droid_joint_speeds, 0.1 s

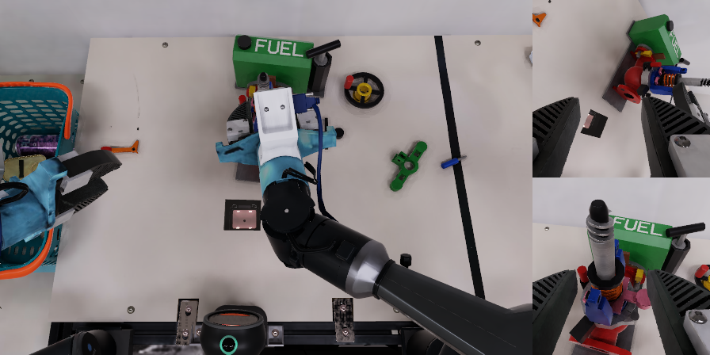R joints 55 95 -61 -77 42 100, 375 -18 183, 86 11 -50, 14 -99 2, 58. L joints 23 56 -42 -51 62 5, 258 219 208, 61 -48 -63, 33 -57 75, 53. Camera 106 -15 709, 28 1 -96, 0 -100 -1

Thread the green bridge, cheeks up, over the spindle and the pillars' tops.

[-0.03, -0.14, 0.05, 0.09, 0.03, -0.11, 0.38, 0.00, 0.00, 0.00, 0.00, 0.00, 0.00, 0.44]
